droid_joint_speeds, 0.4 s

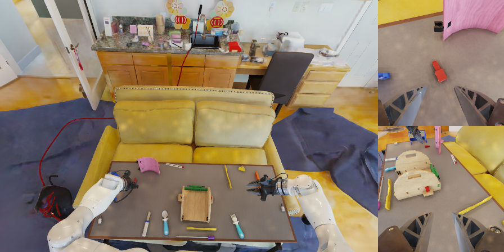R joints -29 -12 19 -78 49 2 70, 439 -295 407, 23 73 -64, 95 -31 0, 25. L joints 16 -15 11 -84 -85 33 -4, 498 411 255, 48 -11 -87, -22 -98 0, 41. Camera -59 54 1451, 67 1 -74, 5 -100 3

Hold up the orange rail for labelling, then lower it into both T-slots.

[0.00, 0.00, 0.00, 0.00, 0.00, 0.00, 0.00, 0.68, 0.00, 0.01, 0.00, -0.01, 0.00, 0.00, -0.01, 0.49]
